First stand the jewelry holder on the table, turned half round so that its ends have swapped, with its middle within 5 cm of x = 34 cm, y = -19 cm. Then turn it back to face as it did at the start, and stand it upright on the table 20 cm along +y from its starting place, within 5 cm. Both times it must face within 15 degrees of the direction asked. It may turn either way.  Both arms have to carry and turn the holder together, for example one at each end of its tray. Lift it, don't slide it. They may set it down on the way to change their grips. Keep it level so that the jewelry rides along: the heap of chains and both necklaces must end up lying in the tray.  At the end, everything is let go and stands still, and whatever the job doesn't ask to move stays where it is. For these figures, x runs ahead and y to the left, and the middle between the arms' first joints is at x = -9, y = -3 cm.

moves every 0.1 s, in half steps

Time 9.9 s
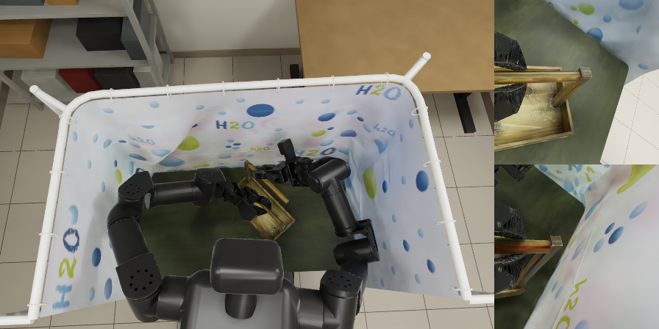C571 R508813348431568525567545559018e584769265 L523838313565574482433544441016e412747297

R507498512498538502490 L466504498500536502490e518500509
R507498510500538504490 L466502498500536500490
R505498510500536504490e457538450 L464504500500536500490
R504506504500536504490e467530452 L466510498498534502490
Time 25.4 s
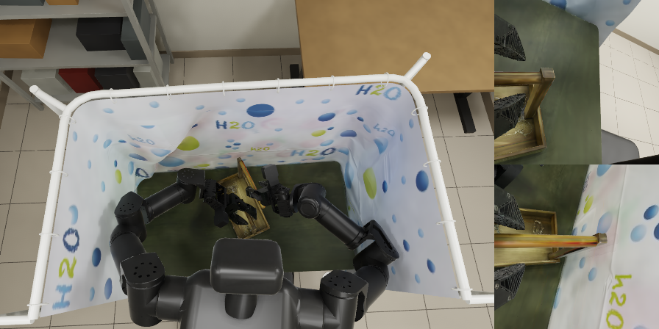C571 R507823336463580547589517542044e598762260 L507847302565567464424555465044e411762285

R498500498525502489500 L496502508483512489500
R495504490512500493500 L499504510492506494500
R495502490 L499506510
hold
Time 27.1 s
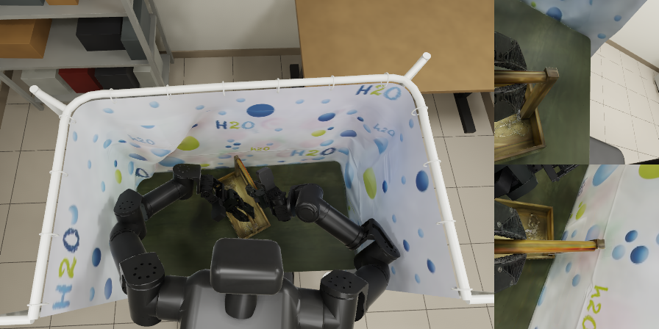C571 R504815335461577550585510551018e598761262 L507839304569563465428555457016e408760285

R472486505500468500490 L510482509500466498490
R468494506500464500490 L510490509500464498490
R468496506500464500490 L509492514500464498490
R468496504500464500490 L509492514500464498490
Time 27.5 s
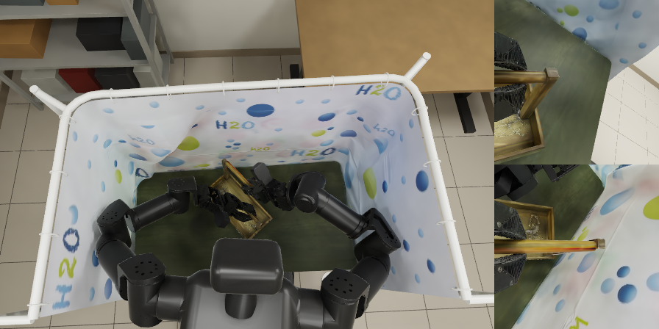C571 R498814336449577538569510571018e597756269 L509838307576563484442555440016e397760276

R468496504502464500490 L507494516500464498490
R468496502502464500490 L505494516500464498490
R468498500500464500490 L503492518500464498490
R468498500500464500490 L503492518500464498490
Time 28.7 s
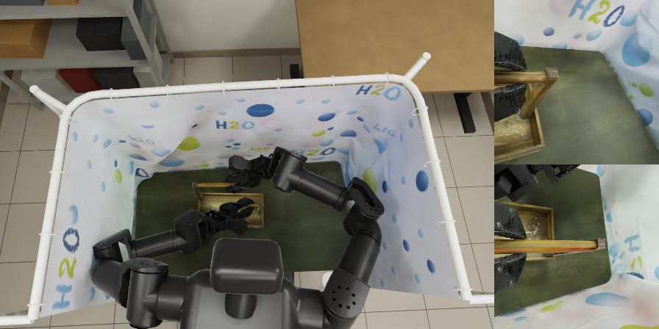C571 R479813331437577490496510599018e584742290 L507838320564563544503555417016e394768255

R473506489500466500490 L491500518500466498490
R475512489500468498490 L491506518500468498490
R484522493502478498490 L495516510500478498490
R490526499502488500490 L498520506500488498490
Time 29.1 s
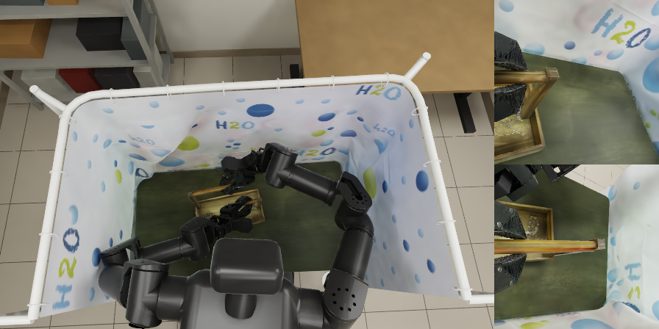C571 R474816329440577478477510597018e577741293 L505841324554562556519556419016e399773251

R494522500500492500490 L500518502500494500490
R498518500 L502514500
R500516502 L502512498
R500516500 L504512496
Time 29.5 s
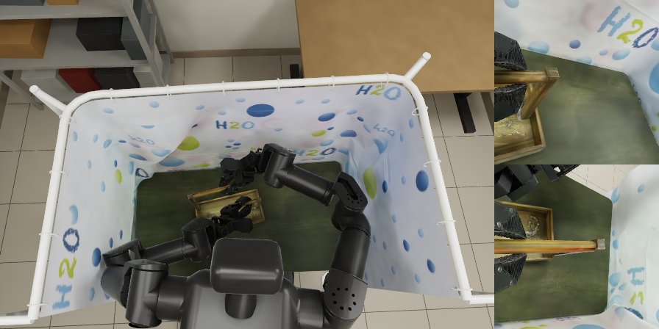C571 R474820329441577476474510596018e575742293 L504844324553563557521556420016e400774250

R500516502 L504512498
R500514502 L504512498
R500514502 L502510498e505506488
R500510500 L502506498e503504490
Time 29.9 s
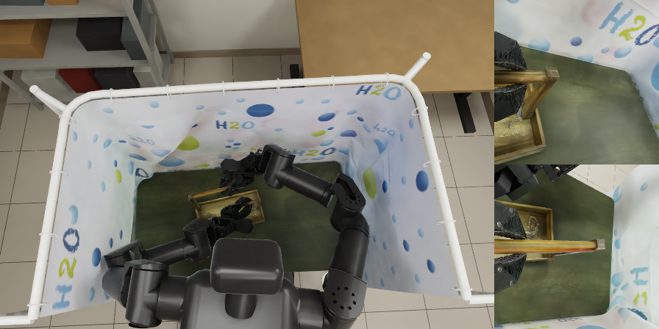C571 R474822329441577476475510596018e574743293 L505847324553562558521556420016e401775249

R500504500 L502502498
hold
hold
R500502500502500500528 L502500498498500498529
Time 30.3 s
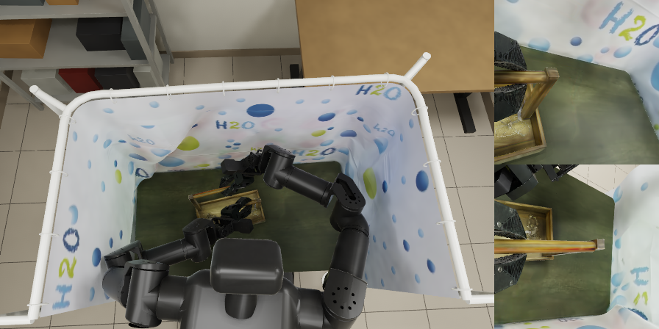C571 R474823329441577476475510596020e574743293 L505847324553562557521556420018e402775249

R500502500502500500528 L502500498498500498529
R500500500500500500522 L498500500500500500523
R502500500500500500509 L498500500500500500509
hold
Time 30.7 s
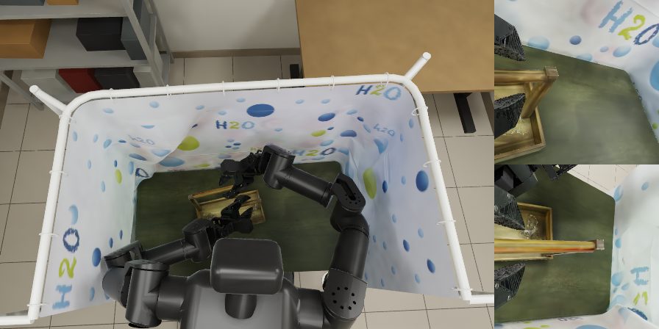C571 R474823329441577477474509596044e575743293 L505847324554562557521555419044e401775249

hold
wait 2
R506492504 L494492494
R512484505 L487486487
R529462515 L475472471
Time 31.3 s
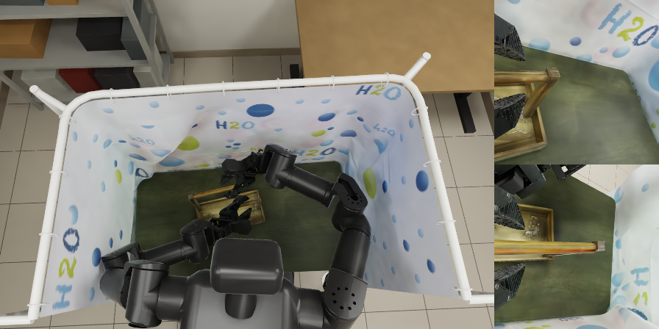C571 R476821329441577476474510596044e576742293 L503845322554562557521556420044e398774247

R541442520 L464460460
R547436528 L460454454
R545436526 L460452454
R527460517 L477472473
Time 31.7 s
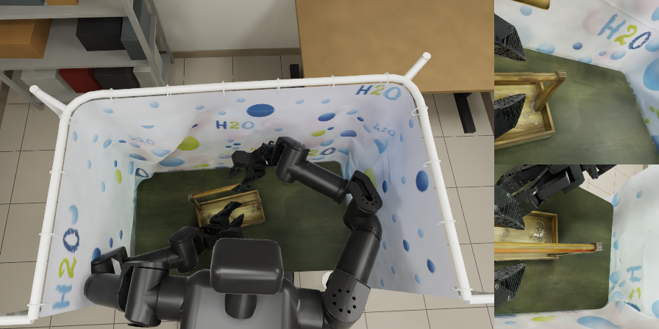C571 R485809333441577476474510596044e583736293 L495836314554562557521555420044e390767243

R508484510 L493492490
hold
hold
hold
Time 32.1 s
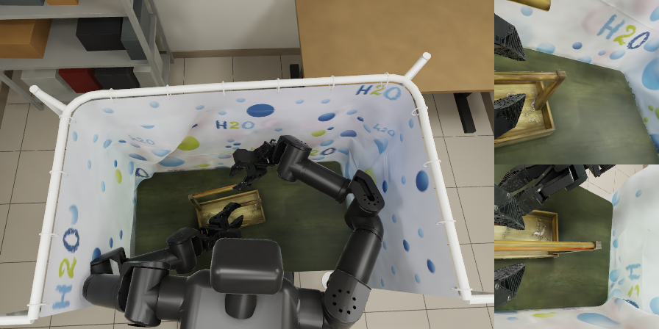C571 R485808333441577477474509596044e584736293 L495835313554562557521555419044e389767243

hold
hold
hold
hold
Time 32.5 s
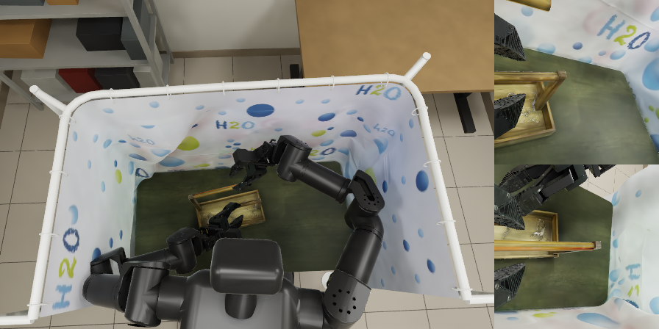C571 R485808333441577477474509596044e584736293 L495835313554562557521555419044e389767243

hold
hold
hold
hold
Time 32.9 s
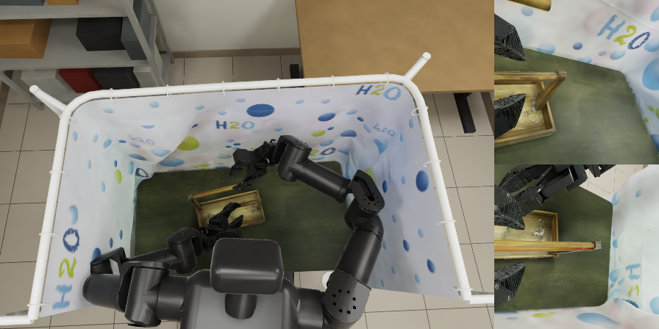C571 R485808333441577477474509596044e584735293 L495835313554562557521555419044e389767243

done
